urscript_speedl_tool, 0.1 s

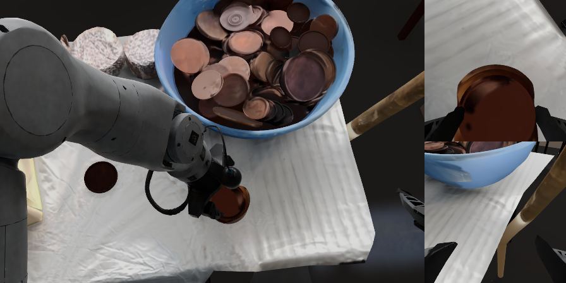R 374 652 202, -41 60 68, 86 2 50, 82. L 31 762 199, 40 90 -15, -34 -1 -94, 70. Camera 812, 0 92 39, 100 0 0

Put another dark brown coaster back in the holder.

speedl(in_tool([0.000, 0.000, 0.000, 0.00, 0.00, 0.00]), a=5) # right
rq_move(0) # right
speedl(in_tool([-0.011, 0.004, 0.022, 0.00, 0.00, 0.00]), a=5) # left
rq_move(82) # left
